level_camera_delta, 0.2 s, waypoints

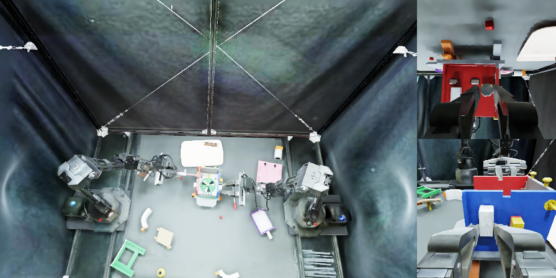R 84 1150 305, -98 18 6, 6 0 100, 18. L -119 1157 382, 91 42 -7, 7 1 100, 14. Camera 1254, 2 90 44, 100 -2 0

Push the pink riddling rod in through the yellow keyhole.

R500500500500500500482 L507499500500500500486
